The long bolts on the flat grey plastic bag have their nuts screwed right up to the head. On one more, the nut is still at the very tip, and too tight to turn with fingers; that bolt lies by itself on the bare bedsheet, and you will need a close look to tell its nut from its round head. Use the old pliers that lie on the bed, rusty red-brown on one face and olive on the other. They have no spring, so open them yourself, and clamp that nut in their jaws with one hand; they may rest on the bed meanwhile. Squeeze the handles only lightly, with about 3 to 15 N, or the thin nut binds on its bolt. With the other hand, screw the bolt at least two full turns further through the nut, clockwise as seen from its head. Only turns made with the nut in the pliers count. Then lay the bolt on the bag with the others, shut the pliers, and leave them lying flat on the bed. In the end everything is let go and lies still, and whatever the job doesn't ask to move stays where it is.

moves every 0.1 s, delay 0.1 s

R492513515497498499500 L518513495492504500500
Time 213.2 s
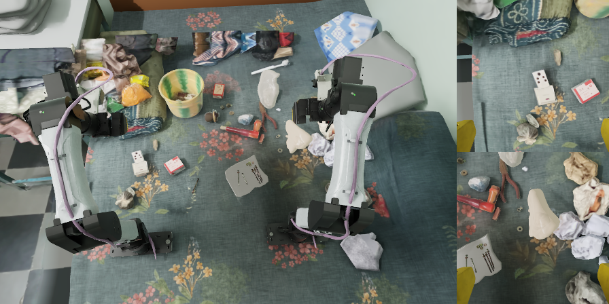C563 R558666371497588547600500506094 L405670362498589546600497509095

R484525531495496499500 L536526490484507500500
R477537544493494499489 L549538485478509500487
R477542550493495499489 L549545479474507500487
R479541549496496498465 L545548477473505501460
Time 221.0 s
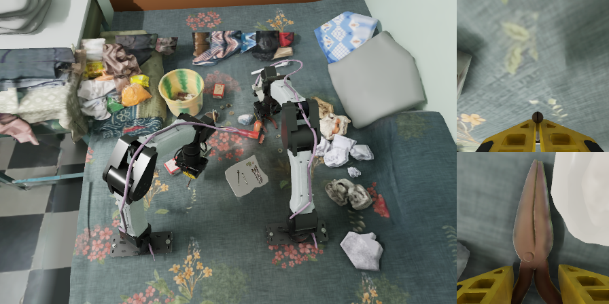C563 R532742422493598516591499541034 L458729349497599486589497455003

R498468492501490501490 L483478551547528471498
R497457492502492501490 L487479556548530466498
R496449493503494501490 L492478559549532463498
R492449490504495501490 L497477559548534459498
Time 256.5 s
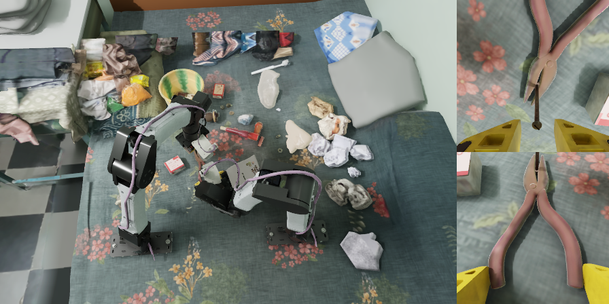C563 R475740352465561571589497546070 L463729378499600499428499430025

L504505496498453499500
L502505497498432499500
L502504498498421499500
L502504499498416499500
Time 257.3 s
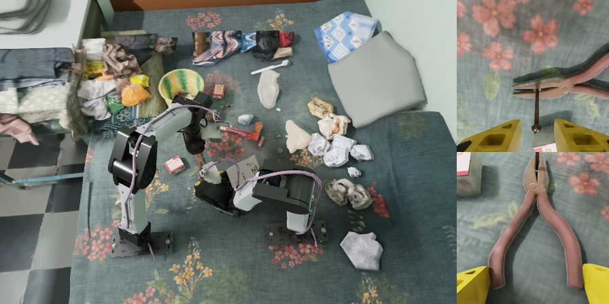C563 R475740352465561571589497546070 L463729376500600500548500412025

L501504501498410499500
L501504501499410499500
L501504502499410499500
L501504502499410499500
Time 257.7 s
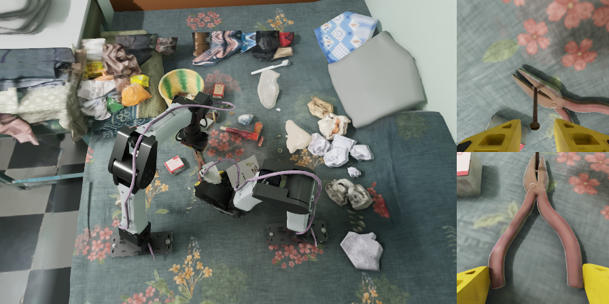C563 R475740352465561571589497546070 L463729375500600501594501466025

L500504502499410499500
L499504502499410499500
L498504502499409500500
L498504501499409500500
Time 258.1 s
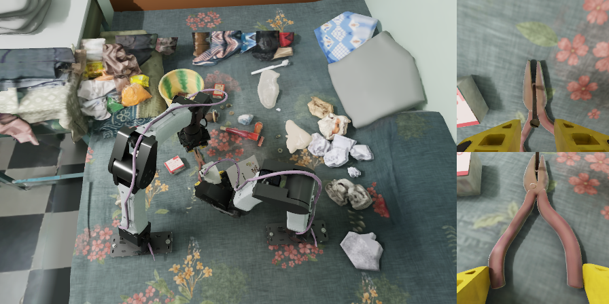C563 R475740352465561571589497546070 L464729375500600501583500556025

L497504501499409500500
L497504501499427500500
L497504500499445500500
L497505500499466501500
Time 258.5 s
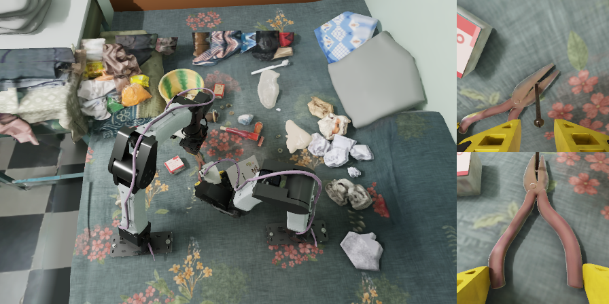C563 R475740352465561571589497546070 L465729376499600501526500597025

L496504499499479501500
L496505499498488501500
L496504499498493501500
L496504498498495501500
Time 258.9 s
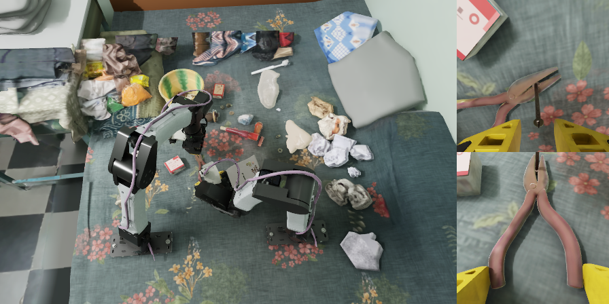C563 R475740352465561571589497546070 L465729376499600501512499599025

L496504499498496501500
L496504499498497501500
L496504498498498501500
L497504498
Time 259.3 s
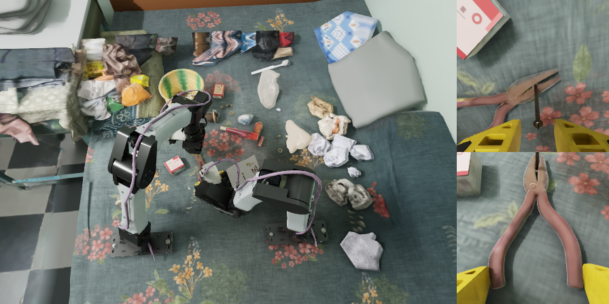C563 R475740352465561571589497546070 L465729376499600501509499600025

L498504497
L499504497
L499504497
L499504498
L499504498
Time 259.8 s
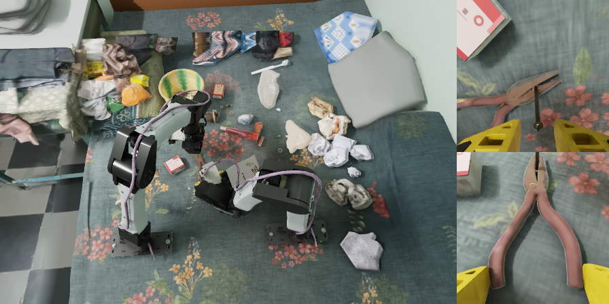C563 R475740352465561571589497546070 L465730376499600500508500600025

L499503499
hold
hold
hold
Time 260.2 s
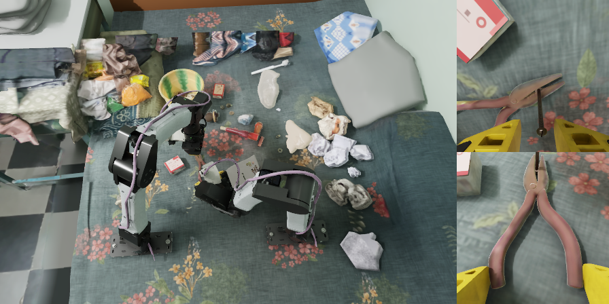C563 R475740352465561571589497546070 L464730376498600499508501600025

hold
L500500502499500500483
L499500503497500501483
L500499503497500501483
L501498502498501500492
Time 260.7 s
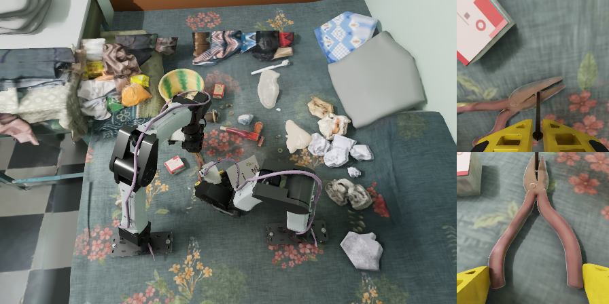C563 R475740352465561571589497546070 L464731376497600497508503600006

L501498501500501500494
L501498501500501499494
L501498501500500500494
L501498502501524499494
L501498502501548498494
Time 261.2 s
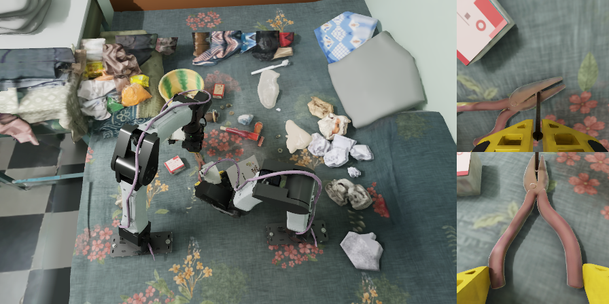C563 R475740352465561571589497546070 L464731376497600496512504599006

L501498502501568498494
L502498502502578497494
L502498501502583498494
L503498501502586498494
